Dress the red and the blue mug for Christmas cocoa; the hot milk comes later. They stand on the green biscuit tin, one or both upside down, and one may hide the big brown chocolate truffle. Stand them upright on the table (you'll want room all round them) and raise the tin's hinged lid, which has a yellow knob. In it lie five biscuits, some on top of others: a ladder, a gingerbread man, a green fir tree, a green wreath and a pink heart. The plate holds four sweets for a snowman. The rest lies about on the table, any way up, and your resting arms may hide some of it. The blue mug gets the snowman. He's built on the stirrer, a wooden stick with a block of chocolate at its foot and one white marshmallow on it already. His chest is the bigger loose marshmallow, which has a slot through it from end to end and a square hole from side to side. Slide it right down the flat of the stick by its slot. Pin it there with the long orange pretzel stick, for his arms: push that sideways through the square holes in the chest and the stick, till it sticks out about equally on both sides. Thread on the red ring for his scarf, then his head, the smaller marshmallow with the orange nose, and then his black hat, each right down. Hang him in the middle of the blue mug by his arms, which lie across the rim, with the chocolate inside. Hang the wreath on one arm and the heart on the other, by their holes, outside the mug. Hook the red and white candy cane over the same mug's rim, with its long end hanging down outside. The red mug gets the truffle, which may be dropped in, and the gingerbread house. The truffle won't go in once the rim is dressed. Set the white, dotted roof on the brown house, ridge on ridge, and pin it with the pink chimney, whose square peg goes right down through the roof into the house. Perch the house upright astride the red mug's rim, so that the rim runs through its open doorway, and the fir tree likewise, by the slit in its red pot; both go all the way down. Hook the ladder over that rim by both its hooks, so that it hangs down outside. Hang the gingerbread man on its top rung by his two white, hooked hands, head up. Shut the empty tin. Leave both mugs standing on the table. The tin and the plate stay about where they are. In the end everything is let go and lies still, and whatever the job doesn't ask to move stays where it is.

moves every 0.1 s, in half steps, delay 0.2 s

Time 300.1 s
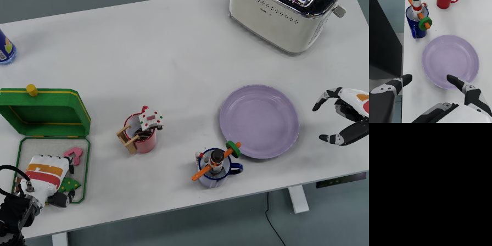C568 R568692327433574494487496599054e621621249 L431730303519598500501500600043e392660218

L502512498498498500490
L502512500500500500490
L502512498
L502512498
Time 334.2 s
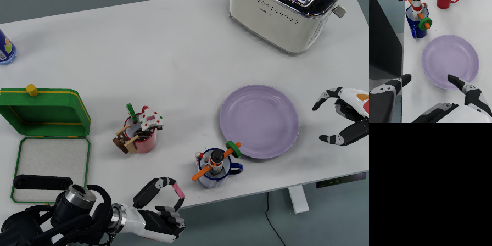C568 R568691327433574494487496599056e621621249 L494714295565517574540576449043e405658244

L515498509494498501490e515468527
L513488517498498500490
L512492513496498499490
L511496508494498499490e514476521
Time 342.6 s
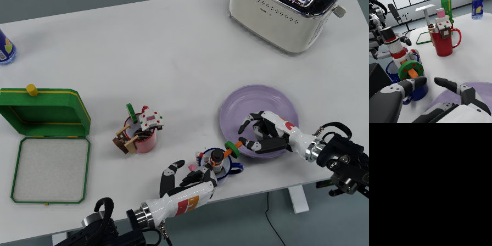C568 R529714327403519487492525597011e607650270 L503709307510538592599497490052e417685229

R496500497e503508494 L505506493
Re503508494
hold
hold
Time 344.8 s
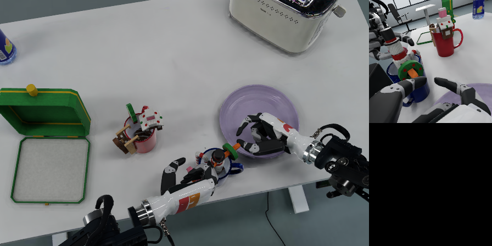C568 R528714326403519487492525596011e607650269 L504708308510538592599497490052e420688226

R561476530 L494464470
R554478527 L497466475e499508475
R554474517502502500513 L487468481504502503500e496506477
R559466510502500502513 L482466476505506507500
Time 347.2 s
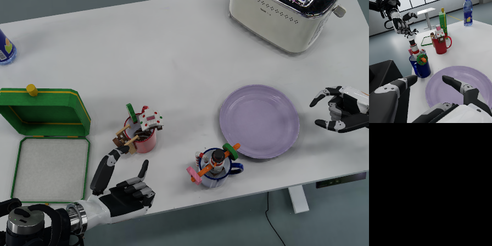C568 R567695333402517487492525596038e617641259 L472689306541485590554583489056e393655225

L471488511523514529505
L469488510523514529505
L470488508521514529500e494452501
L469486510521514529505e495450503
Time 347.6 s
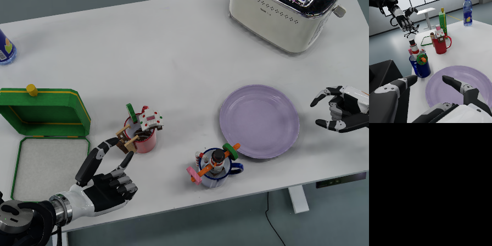C568 R568695333402518487492525596039e617641259 L466686308554480582534594500058e391648225

L470472519525516529500
L471480515522516531505
Re503510494 L469484512521516531500
Re503510493 L469484510521516529505
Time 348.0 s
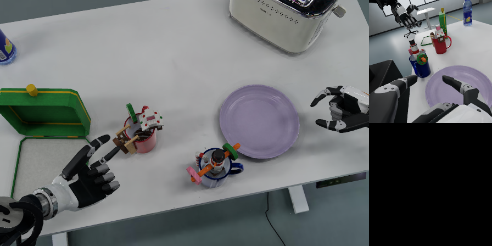C568 R568694333402518487492525596039e618641259 L461684310567482572514598512059e390640225

L467484512519516530500
L467484512519516530505
L467480514521516531505
L465482512519516530506
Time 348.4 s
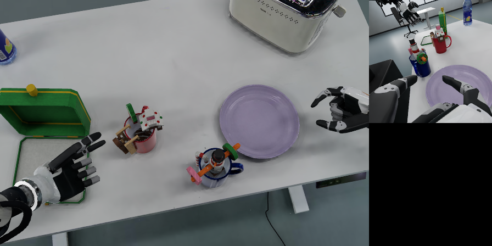C568 R568695333402518487492525596039e618642258 L455682312579489561495597525061e390636224

L463482513517516530505
L460482515517516530500
L460480515519516530500
L456480516518516532506
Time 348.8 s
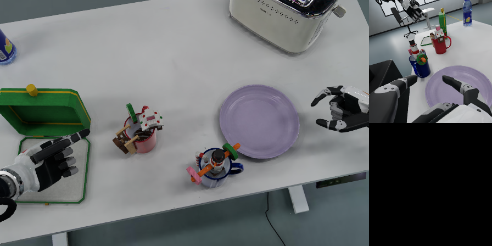C568 R568694334402518487492525597039e618642258 L448680314587500549478590539063e389632224

L454480515516516532506e503472496
L449478519516516532507e504470499
L448468525520516532506
L442474525518514532507
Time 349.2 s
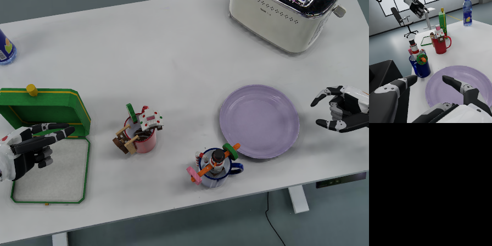C568 R568694334402518487492525596039e618642258 L439678317591515539464578552066e390628223

L438482525514514533506
L435488528512514533507
L439490533510516533506
L444500534506518534506
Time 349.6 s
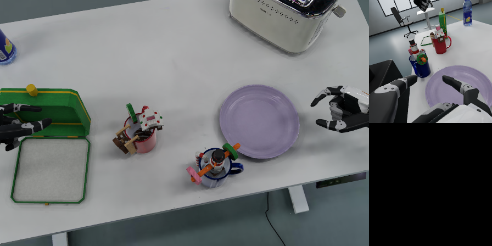C568 R568694334402518487492525596039e618642258 L427674322589533532454561565070e391625224

Re503510494 L450504535503518535505
Re503510494 L459510535499518535505
L464512536498520532500e529488550
L473516535496522532500e532490553
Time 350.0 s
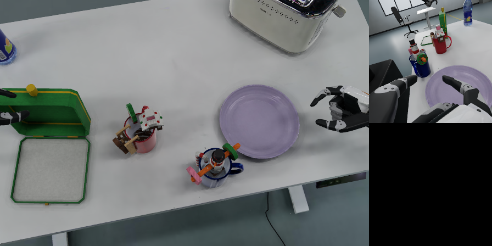C568 R568694333402518487492525596039e618642258 L415674328581554522449546573073e393624229

L478508539498522532500
L481518533495520534500
L482524531495520534500
L496512522499514518500
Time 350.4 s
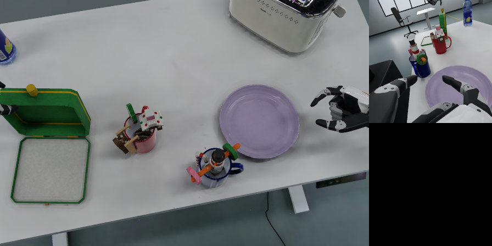C568 R568694334402518487492525597039e618643258 L407678334568573509450536579074e399623239

L497512518499510516500
L489518516496512522500
L491518517496512520500
L500510512498506512500
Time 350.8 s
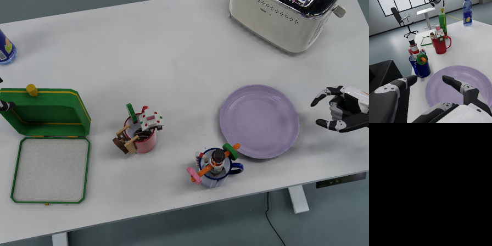C568 R568694334402518487492525596039e618643257 L404682338555583502453530583074e404624246

L498510508498504510500
L494510509500506512500
L496508509500506510500
L497508507498504510500
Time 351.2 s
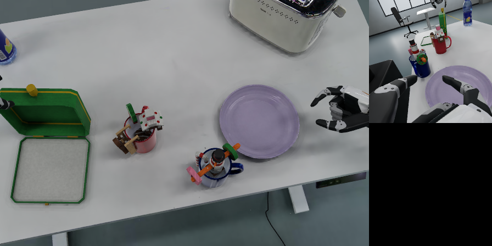C568 R568694333402518487492525596039e618643257 L403684341547588498454526585074e408625250

L497508506498504510500
L499510506498506508500
L497508507498506508500
L497506504499502506500
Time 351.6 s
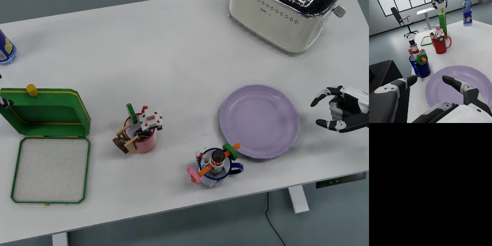C568 R568694333402518487492525596039e618643257 L402685342540591496455523586074e410626252

L502504502
hold
hold
hold
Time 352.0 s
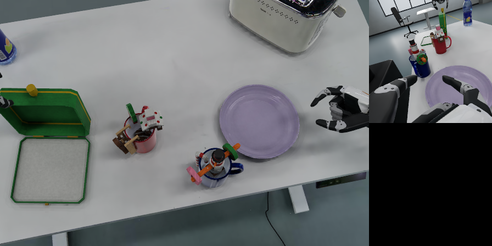C568 R568694333402518487492525596039e618643257 L401686343537593495456522587074e411627253

hold
L516522493500502502500
L533544488
L534544484498502500492
L523530486498500500492
L512512482
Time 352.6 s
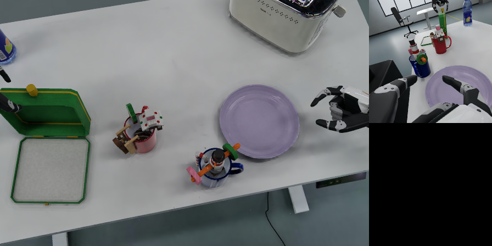C568 R568694333402518487492525596039e618643257 L405692342536593495457522587074e409627252

L505500474
L497488455
L496480438
L494482448
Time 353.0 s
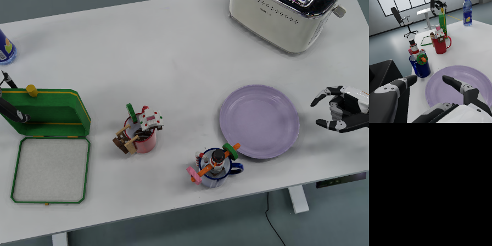C568 R568694333402518487492525596039e618643257 L408694337536593494457523587073e406626248

L492488447
L494496436
L493498440e466494444
L493504440e468498443
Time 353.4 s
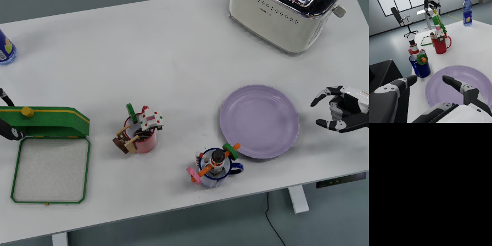C568 R568694333402518487492525596039e618643257 L408692326536593494457522587073e399621238

L493516431
L494516438
L493520442
L494528438
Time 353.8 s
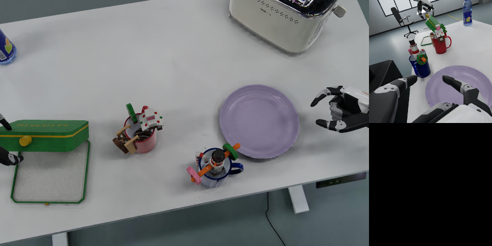C568 R568694333402518487492525596039e618643257 L408694314536593494457522588073e393620228

L495530442
L496534446
L496542446
L497540451
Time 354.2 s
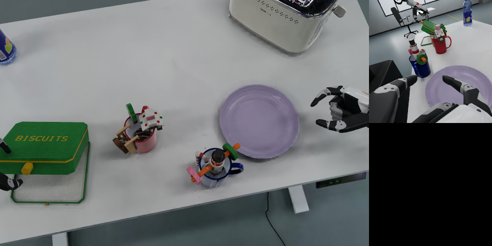C568 R568694333402518487492525596039e618643257 L408699303536593494457522588073e390621220

L498546457
L497550461
L500552459
L499544471
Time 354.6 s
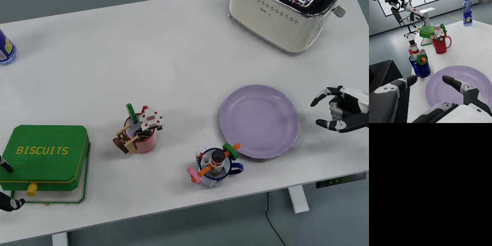C568 R568694333402518487492525596039e618643257 L407707295536593495457522587073e389623216

L500536478
L501530484
L502524488
L502520490
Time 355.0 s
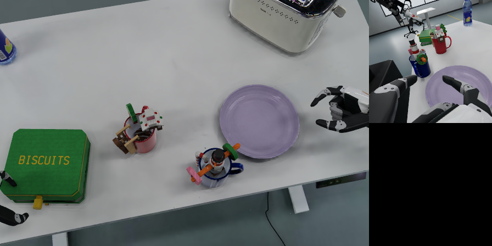C568 R568694333402518487492525596039e618643257 L407715289536593495456522587073e388625215

L501514494
L501512494
L501512494
L501508496
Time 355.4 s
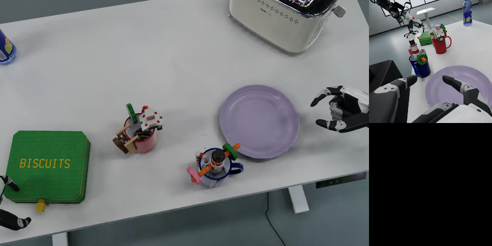C568 R568694333402518487492525596039e618643257 L407718288536593494456522587073e388626216

L500504498
hold
L500496498
L500488498
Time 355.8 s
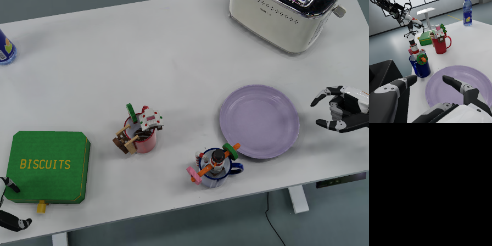C568 R568694333402518487492525596039e618643257 L407719288536593495456522587073e388626216

L500490500
L498492502
L500496502
hold
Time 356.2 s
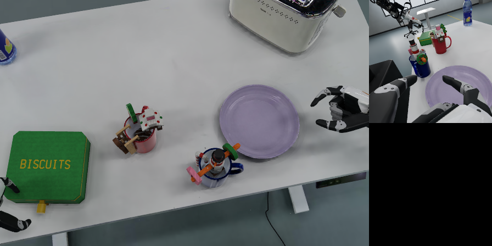C568 R568694333402518487492525596039e618643257 L407718287536593494457523587073e388626215

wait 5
L489472494
L478444488
L469426490
L467424492
L467424490
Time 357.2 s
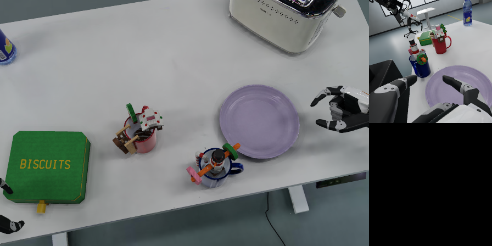C568 R568694333402518487492525596039e618643257 L405712285536593493457524587073e388623210

L469424490
L481452494
L492482500
hold
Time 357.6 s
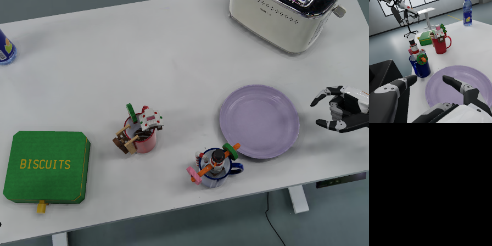C568 R568694333402518487492525596039e618643257 L399698283536593493457523587073e388620199

hold
hold
hold
hold
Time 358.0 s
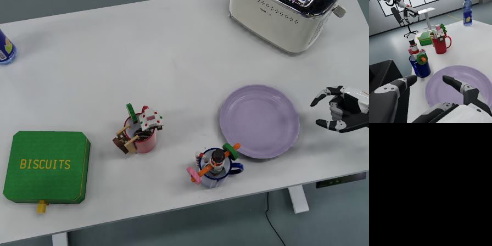C568 R568694333402518487492525596039e618643257 L399697283536593494456522587073e388620198

hold
hold
hold
hold
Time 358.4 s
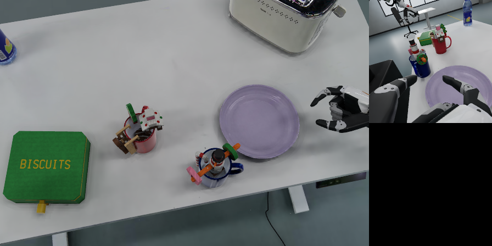C568 R568694333402518487492525596039e618643257 L399697283536593494456522587073e388620198

hold
hold
hold
hold
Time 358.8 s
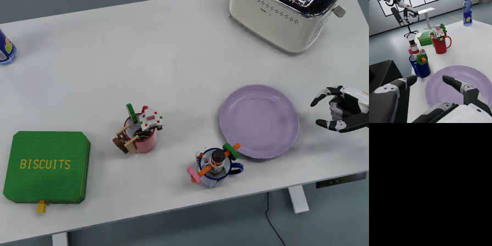C568 R568694333402518487492525596039e618643257 L399697283536593494456522587073e388620198

done
